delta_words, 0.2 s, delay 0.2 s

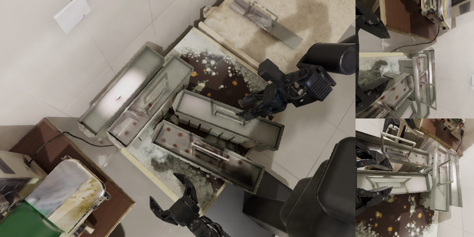R 226 778 246, -55 84 -3, 35 26 90, 48. L -58 835 -6, -58 56 59, 71 0 70, 103. Camera 1065, 0 96 27, 100 0 0

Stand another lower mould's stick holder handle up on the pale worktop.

R left 4 down 10 near 2 tipaway 0 open 1
